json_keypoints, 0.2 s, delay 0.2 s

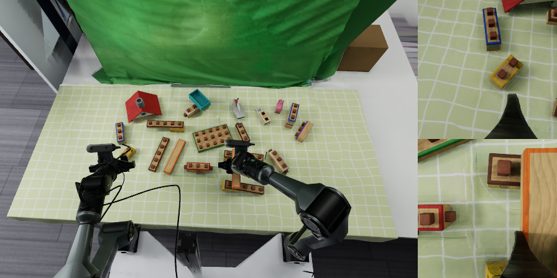R 259 -90 80, 28 2 -96, 1 -100 -1, 31. L 238 336 157, 66 10 -74, 16 -99 1, 45. Camera -83 -6 977, 45 3 -89, 5 -100 0
{"right": {"points": [225.0, -92.3, 194.8, 258.2, -64.9, 79.9, 258.8, -116.0, 79.2]}, "left": {"points": [158.1, 323.7, 246.0, 243.0, 304.1, 157.3, 232.5, 368.0, 156.8]}}

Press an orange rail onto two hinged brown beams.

{"right": {"points": [225.1, -92.7, 199.0, 260.1, -80.0, 84.5, 260.3, -100.0, 84.1]}, "left": {"points": [158.1, 323.5, 246.2, 243.0, 303.4, 157.6, 232.4, 368.2, 157.0]}}
